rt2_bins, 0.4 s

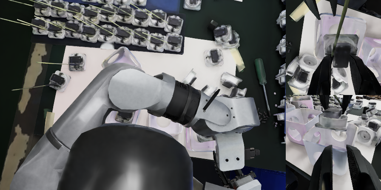R 84 -186 80, 85 49 -18, 50 -87 1, 17. L 133 -151 115, -8 -1 -100, -27 96 2, 22. Camera 86 -4 703, 18 2 -98, 13 -99 0

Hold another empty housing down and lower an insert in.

0 128 127 127 125 131 127 204 124 123 128 128 128 128 255
